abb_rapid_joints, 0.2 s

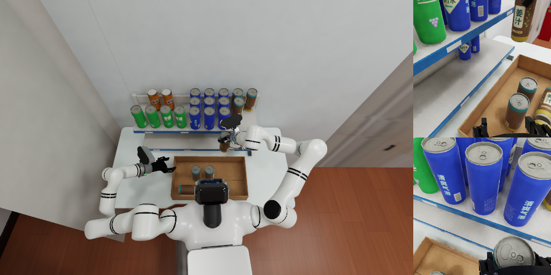R joints 80 53 -126 -109 83 78 59, 413 -98 364, 52 19 -83, 36 -93 0, 56. L joints -1 -81 75 109 87 79 -136, 329 202 257, 41 -64 -65, -84 -55 1, 61. Camera -150 29 1319, 51 -2 -86, -5 -100 0
T_ROB_R: MoveAbsJ [79.8,52.9,-125.8,-109.1,83.1,77.9,58.7], vmax, fine, tool0;
T_ROB_R: g_MoveTo 56.5;
T_ROB_L: MoveAbsJ [-0.6,-81.3,75.2,109.2,87.0,78.5,-136.0], vmax, fine, tool0;
T_ROB_L: g_MoveTo 61.2;

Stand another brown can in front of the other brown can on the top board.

T_ROB_R: MoveAbsJ [80.0,47.9,-122.2,-105.6,88.9,79.7,52.8], vmax, fine, tool0;
T_ROB_R: g_MoveTo 15.0;
T_ROB_L: MoveAbsJ [1.5,-84.3,77.0,111.3,89.7,76.5,-135.4], vmax, fine, tool0;
T_ROB_L: g_MoveTo 62.0;
